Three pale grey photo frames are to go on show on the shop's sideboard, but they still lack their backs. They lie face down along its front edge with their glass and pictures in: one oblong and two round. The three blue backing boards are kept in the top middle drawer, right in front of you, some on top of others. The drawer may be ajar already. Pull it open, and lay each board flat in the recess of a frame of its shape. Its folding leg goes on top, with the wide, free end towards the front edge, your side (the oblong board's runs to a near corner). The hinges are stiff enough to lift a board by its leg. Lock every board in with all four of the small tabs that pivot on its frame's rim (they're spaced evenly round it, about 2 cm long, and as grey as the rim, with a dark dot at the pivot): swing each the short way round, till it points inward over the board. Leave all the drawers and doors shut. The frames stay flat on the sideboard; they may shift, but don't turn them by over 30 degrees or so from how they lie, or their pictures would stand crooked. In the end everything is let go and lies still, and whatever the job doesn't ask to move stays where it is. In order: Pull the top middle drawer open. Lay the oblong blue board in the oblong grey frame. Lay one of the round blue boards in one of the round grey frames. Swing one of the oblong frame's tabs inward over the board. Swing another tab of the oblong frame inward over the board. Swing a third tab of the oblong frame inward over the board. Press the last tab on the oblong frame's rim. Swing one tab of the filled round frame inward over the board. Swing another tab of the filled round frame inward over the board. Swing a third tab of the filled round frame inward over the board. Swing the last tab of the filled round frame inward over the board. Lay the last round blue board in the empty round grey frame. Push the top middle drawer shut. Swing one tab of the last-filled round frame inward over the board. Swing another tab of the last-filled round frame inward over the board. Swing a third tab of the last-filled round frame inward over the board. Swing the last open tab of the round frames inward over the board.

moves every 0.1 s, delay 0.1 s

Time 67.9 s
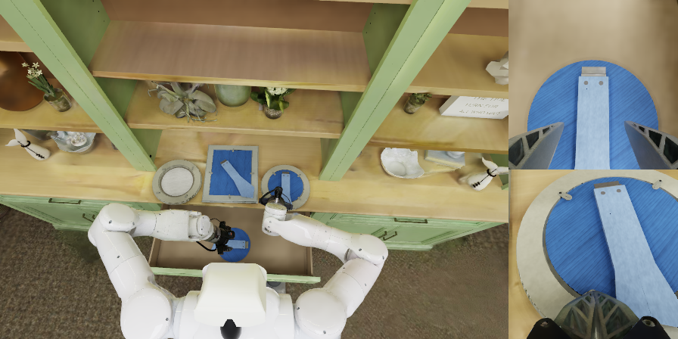C563 R527782357513581558598500478000e589707280 L476816313542591499498500400054e397687298

R501490505e500488507
R505483491
R508481477
R505487480
R504485484 L502514501
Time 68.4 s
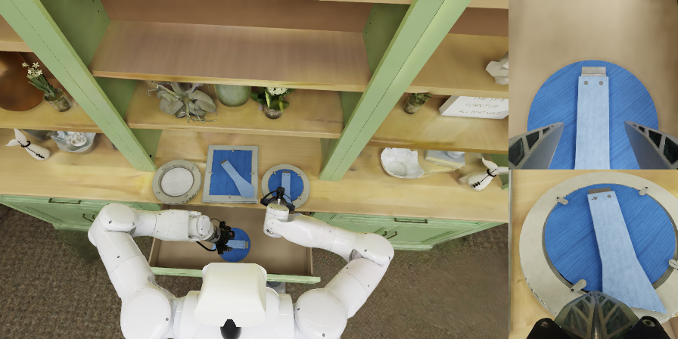C563 R529776351513581557598500478000e591703280 L476816313542591499498500400054e397688298

R505482485 L504525501
R505481486 L503527499
R503487491e506485500 L503517500
R502488493e504484502 L501511500
R503487495 L501508501
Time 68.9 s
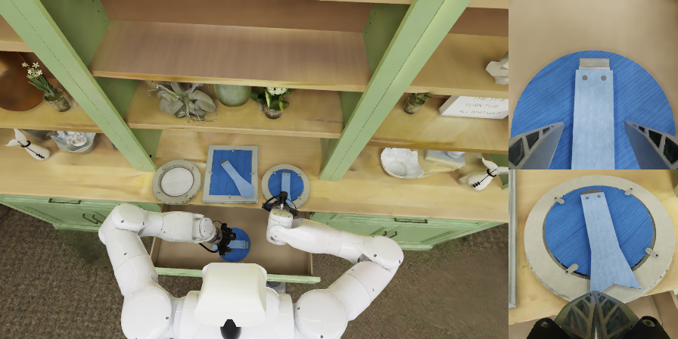C563 R530769345513581557598500478000e595699277 L477826313542591499498500400054e401693300

R503488495 L501507500
R502491495 L501506500
R501492497 L501505500
R502492497e502487502 L500504501
R502493498e502484503 L501504501
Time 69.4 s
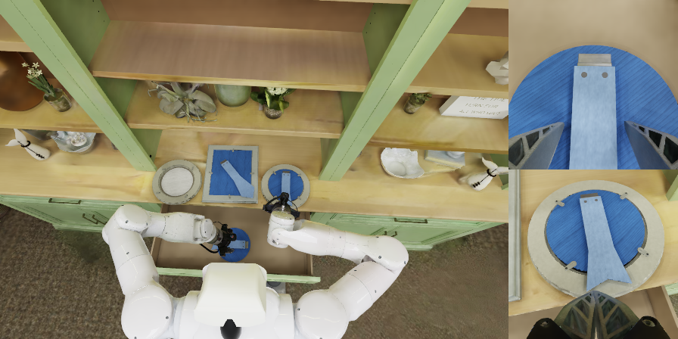C563 R531765342513581557598500478000e596695277 L477829313542591499498499400054e402696300

R502493499 L501504500
R502493498 L501503500
R502496498 L500502500
R501498500
Re499493503
